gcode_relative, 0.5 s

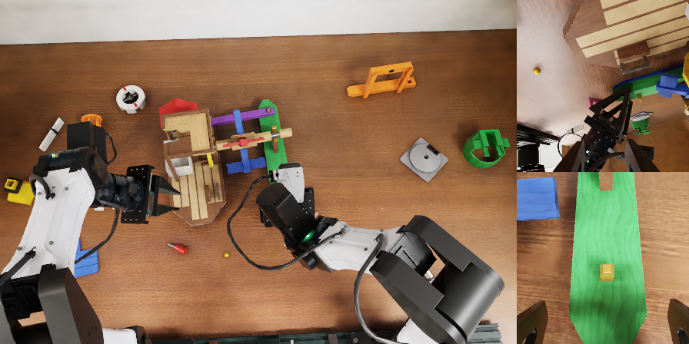R 325 -37 34, 70 8 -71, 11 -99 0, 73. L 278 178 140, 9 -64 -76, 97 -10 20, 26. Camera 19 32 914, 37 -2 -93, -4 -100 0

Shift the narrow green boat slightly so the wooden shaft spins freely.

T1 G91 G1 X4.2 Y0.2 Z-2.7 A0.6 B-0.4 C0.2 S33.0
T2 G91 G1 X0.0 Y0.0 Z0.0 A0.0 B0.0 C0.0 S26.7
